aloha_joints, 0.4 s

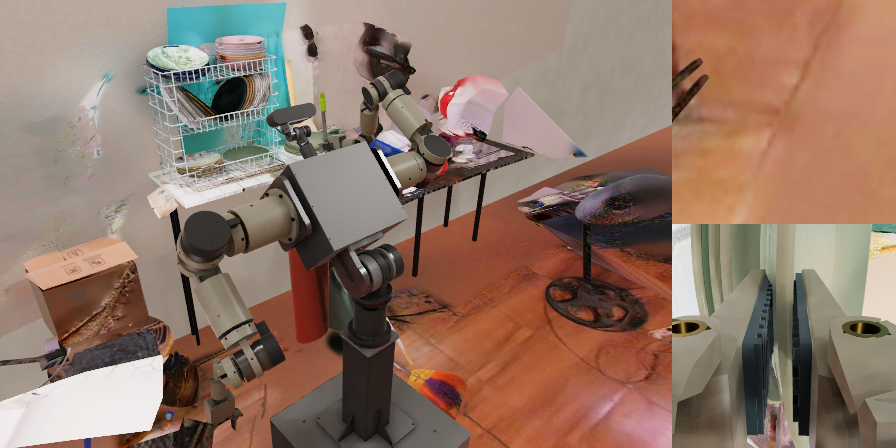R joints 77 89 65 91 -18 -44 -59, 826 -474 69, 94 -12 -31, 31 -4 95, 6. L joints -83 -90 109 -99 25 43 -29, 229 434 -532, 11 1 -99, 0 -100 -1, 75. Base. Camera -806 842 808, 67 -57 -48, -65 -76 0
[-1.442, -1.563, 1.902, -1.722, 0.429, 0.755, -0.503, 1.00, 1.338, 1.557, 1.143, 1.591, -0.311, -0.777, -1.038, 0.07, 0.000, 0.000, 0.000]

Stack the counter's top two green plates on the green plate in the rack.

[-1.442, -1.563, 1.902, -1.722, 0.429, 0.755, -0.503, 1.00, 1.375, 1.555, 1.145, 1.616, -0.326, -0.770, -1.039, 0.00, 0.000, 0.000, 0.000]
